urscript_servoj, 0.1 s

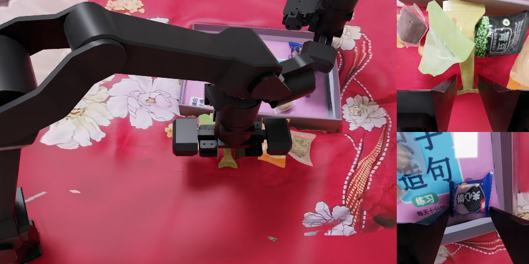R joints -29 139 121 -68 1 -59, 460 -157 28, 7 1 -100, 97 -22 6, 62. L joints -2 118 84 -58 0 -67, 203 -1 14, -2 3 -100, 17 -98 -4, 30. Camera -50 10 549, 48 7 -87, 15 -99 0
servoj([-0.5040, 2.4182, 2.1065, -1.1938, 0.0092, -1.0250]) # right
rq_move(70) # right
servoj([-0.0370, 2.0629, 1.4685, -1.0147, 0.0022, -1.1624]) # left
rq_move(167) # left

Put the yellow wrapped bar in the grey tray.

servoj([-0.5053, 2.4023, 2.1217, -1.2240, 0.0084, -1.0114]) # right
servoj([-0.1000, 2.0068, 1.4681, -1.0684, -0.0040, -0.9910]) # left
rq_move(180) # left
